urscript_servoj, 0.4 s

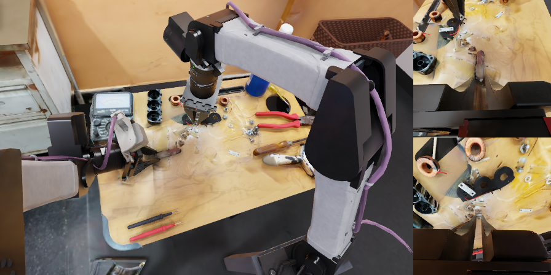R joints 21 123 103 -67 10 54, 379 -81 60, 11 -13 -99, -54 -84 5, 9. L joints -7 111 42 20 69 47, 322 39 18, 11 -96 -27, -99 -12 0, 19. Camera 92 72 554, 40 -28 -87, -30 -94 16
servoj([0.3738, 2.1423, 1.7945, -1.1625, 0.1664, 0.9340]) # right
rq_move(228) # right
servoj([-0.1292, 1.9356, 0.7317, 0.3458, 1.2096, 0.8227]) # left
rq_move(201) # left

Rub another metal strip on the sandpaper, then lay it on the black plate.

servoj([0.2702, 2.2837, 1.9159, -1.1471, 0.0125, -0.0029]) # right
rq_move(255) # right
servoj([-0.1369, 1.9401, 0.7343, 0.3451, 1.1925, 0.8183]) # left
rq_move(233) # left
